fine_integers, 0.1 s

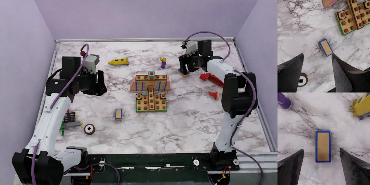R 498 -220 62, 60 34 -72, 49 -87 -1, 64. L 279 211 209, 57 -44 -70, -37 -89 26, 49. Camera -166 52 944, 50 -1 -87, -1 -100 0
49751,-22018,6159,-26599,-6911,-10676,6389,27939,21052,20851,25615,-3707,9511,4901

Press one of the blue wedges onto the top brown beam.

50248,-22019,5035,-26572,-6920,-10790,6532,27953,21056,20870,25606,-3714,9518,4958
